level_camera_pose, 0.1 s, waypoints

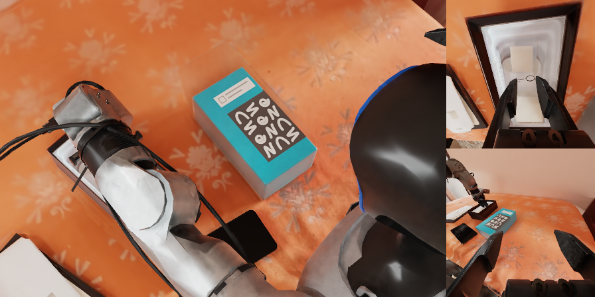R 276 612 447, -88 24 41, 43 4 90, 82. L -173 744 349, -16 98 12, 73 4 69, 27. Camera 786, 0 89 45, 100 0 0
R569653362412524541543504590082 L457686337484598512573504569027

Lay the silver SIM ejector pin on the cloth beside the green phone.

L457685338484598513573503568023
